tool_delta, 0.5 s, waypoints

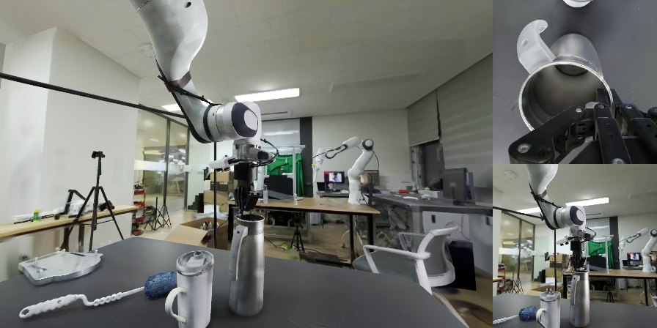R -6 123 526, -3 100 0, -46 -1 89, 7. Camera 344, 0 -8 100, 100 -1 0

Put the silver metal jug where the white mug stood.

R493498501505496502493
